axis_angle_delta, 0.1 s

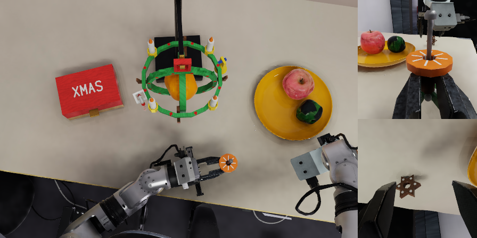R 308 -343 59, 21 -33 -92, 84 54 0, 59. L 236 -104 69, 40 -91 8, -92 -40 1, 14. Camera 136 -17 828, 23 5 -97, 19 -98 0

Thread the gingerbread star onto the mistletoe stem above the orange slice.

right position: -0.1 -2.2 -0.1; rotation: -0.73 -0.41 0.55 3.5; gripper: 5.9
left position: 0.0 0.0 0.0; gripper: 0.0
